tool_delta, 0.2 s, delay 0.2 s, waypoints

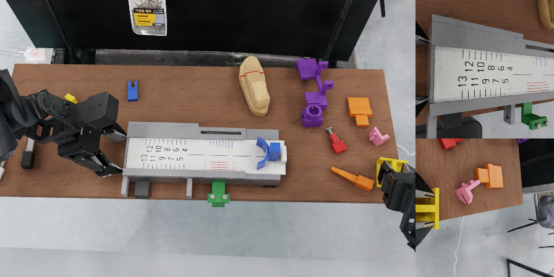R 363 822 315, 11 71 70, 99 0 -16, 30. L -174 815 349, 57 82 -1, -1 0 -100, 62. Camera 936, 0 91 42, 100 0 0

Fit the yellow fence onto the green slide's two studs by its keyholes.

R502500502500501500470 L500500500500500500499
